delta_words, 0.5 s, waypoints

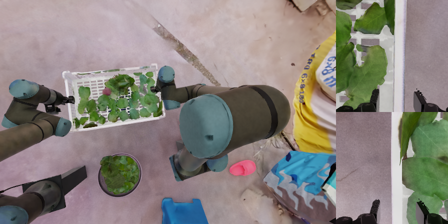R 104 888 261, 2 100 3, -99 3 -16, 47. L -449 900 167, 2 100 3, -99 2 -17, 46. Camera 1195, 17 98 13, 99 -17 0

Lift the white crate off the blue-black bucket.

R right 2 down 24 away 1 tipaway 0 close 11 L left 1 down 24 away 2 tipaway 1 close 10
